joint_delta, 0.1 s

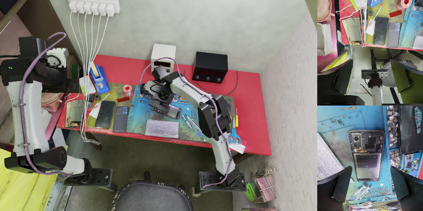R joints 36 128 107 -56 -7 -34, 372 -40 48, 11 22 -97, 94 -33 4, 87. L joints 11 85 111 -87 6 9, 275 348 313, 50 -2 -87, 0 -100 2, 87. Camera -115 -6 919, 48 0 -88, 3 -100 1

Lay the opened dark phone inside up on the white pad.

R504505475511503503500
